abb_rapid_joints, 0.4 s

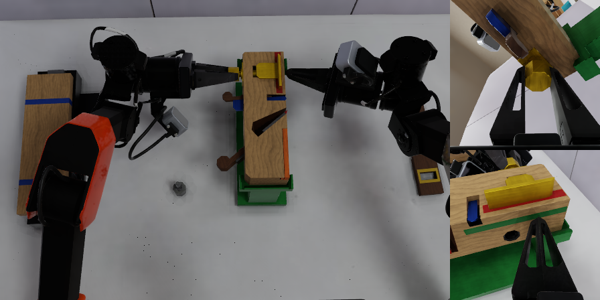R joints 15 122 -71 -37 55 -16, 452 -60 143, 30 94 -16, 95 -31 0, 0. L joints -16 134 -81 -61 -76 128, 450 41 146, 0 -100 0, 66 0 -75, 22. Camera 75 57 913, 30 0 -95, -2 -100 0
T_ROB_R: MoveAbsJ [15.0,121.9,-71.0,-36.9,55.1,-15.8], vmax, fine, tool0;
T_ROB_R: g_MoveTo 0.0;
T_ROB_L: MoveAbsJ [-16.1,134.0,-81.2,-61.1,-76.5,128.1], vmax, fine, tool0;
T_ROB_L: g_MoveTo 21.8;

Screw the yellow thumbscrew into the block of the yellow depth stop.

T_ROB_L: MoveAbsJ [-16.2,133.9,-81.1,-61.1,-76.1,128.1], vmax, fine, tool0;
T_ROB_L: g_MoveTo 32.1;
